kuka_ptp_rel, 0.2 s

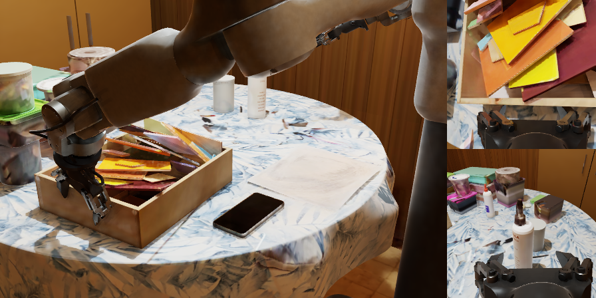R joints 45 -18 -100 108 68 -7 -15, 489 -417 231, 81 32 -49, 38 -93 1, 89. L joints -1 -33 55 -61 -3 -8 39, 600 416 44, 41 -26 -88, -91 1 -42, 89. Camera -79 995 539, 47 -79 -40, -86 -52 0

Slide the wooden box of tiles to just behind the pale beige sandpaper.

R: GRIP(89.4)
L: PTP_REL {A1 0.69, A2 -0.90, A3 -1.12, A4 -2.90, A5 0.98, A6 3.30, A7 0.17}
L: GRIP(89.4)
